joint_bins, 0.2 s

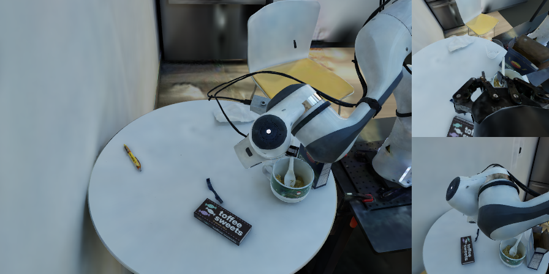R joints 21 19 1 -95 -25 82 -33, 514 75 148, -30 -58 -75, -86 51 -5, 41. Camera 847 787 922, -14 -71 -69, -98 18 1

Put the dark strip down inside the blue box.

118 134 125 139 145 139 133 117
